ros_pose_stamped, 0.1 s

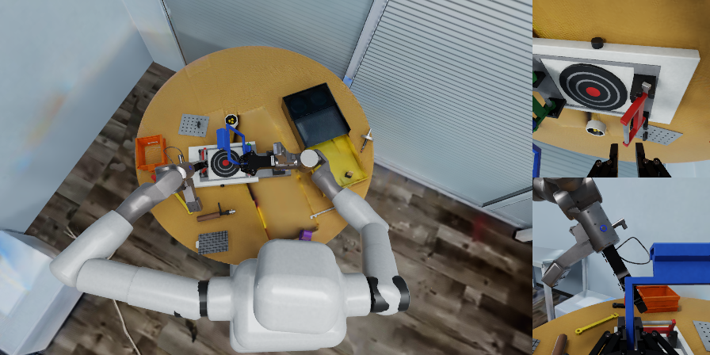R 436 149 175, -6 100 7, 100 6 1, 10. L 463 285 128, 51 -15 -85, -6 98 -21, 20. Camera 38 52 1227, 31 -1 -95, -2 -100 0
right_pose: {position: {x: 0.4363, y: 0.1487, z: 0.1754}, orientation: {x: -0.464, y: -0.499, z: -0.506, w: 0.528}}
right_gripper: {position: 0.0097}
left_pose: {position: {x: 0.4626, y: 0.2846, z: 0.1277}, orientation: {x: -0.058, y: 0.959, z: -0.094, w: 0.260}}
left_gripper: {position: 0.0196}

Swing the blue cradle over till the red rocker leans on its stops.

right_pose: {position: {x: 0.4359, y: 0.1568, z: 0.1686}, orientation: {x: -0.492, y: -0.532, z: -0.478, w: 0.496}}
right_gripper: {position: 0.0000}
left_pose: {position: {x: 0.4304, y: 0.2955, z: 0.1390}, orientation: {x: -0.059, y: 0.959, z: -0.095, w: 0.262}}
left_gripper: {position: 0.0207}
